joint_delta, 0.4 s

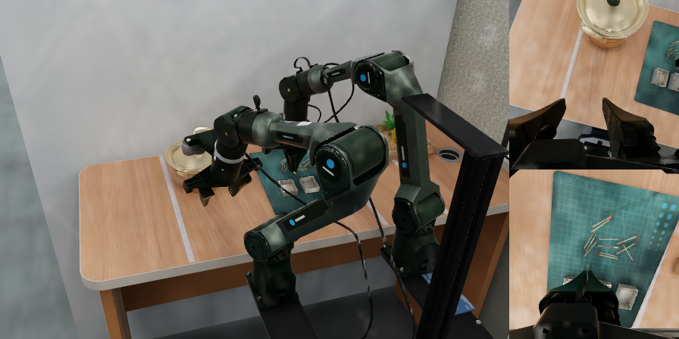R joints 23 111 -75 -2 59 16, 336 -7 40, 2 1 -100, 14 -99 -1, 1. L joints 26 51 -29 -6 52 13, 168 219 112, 37 10 -92, 27 -96 0, 60. Camera -690 379 734, 81 -23 -54, -27 -96 0

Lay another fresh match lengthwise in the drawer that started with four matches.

R552452558509477634499 L500500500500500500501
